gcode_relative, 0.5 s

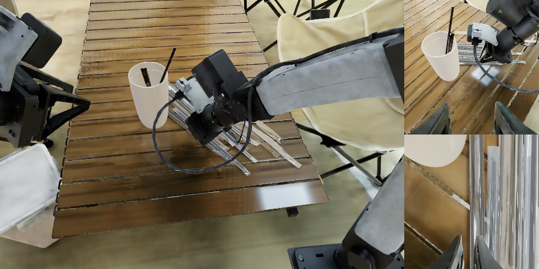R 316 -52 41, 42 35 -84, 64 -77 0, 13. L 198 135 275, 56 -62 -55, -74 -67 0, 37. Camera -88 -1 563, 59 -10 -80, -10 -99 5

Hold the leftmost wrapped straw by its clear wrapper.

T1 G91 G1 X2.7 Y2.3 Z-13.6 A0.0 B0.0 C0.0 S11.6
T2 G91 G1 X0.9 Y1.0 Z0.2 A0.1 B-0.2 C0.2 S37.0
